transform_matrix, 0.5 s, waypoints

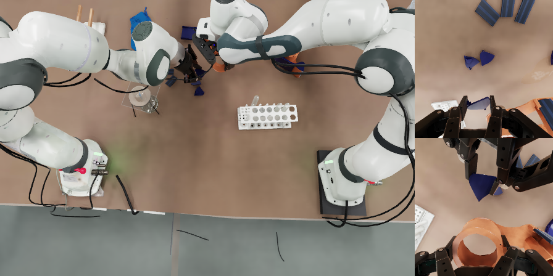R 391 -24 151, -1 0 -100, 81 59 -1, 77. L 337 66 150, 10 -42 -90, 99 3 10, 42. Camera -185 8 1154, 25 1 -97, 3 -100 -1
right matrix: -0.586 0.810 -0.013 0.391 0.810 0.586 -0.001 -0.024 0.007 -0.011 -1.000 0.151; gripper: 0.077
left matrix: 0.014 0.994 0.105 0.337 0.907 0.031 -0.419 0.066 -0.420 0.101 -0.902 0.150; gripper: 0.042

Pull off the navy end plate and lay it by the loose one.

right matrix: -0.586 0.810 -0.013 0.391 0.810 0.586 -0.001 -0.024 0.007 -0.012 -1.000 0.152; gripper: 0.039
left matrix: -0.091 0.984 0.154 0.330 0.927 0.140 -0.348 0.039 -0.364 0.111 -0.925 0.078; gripper: 0.002
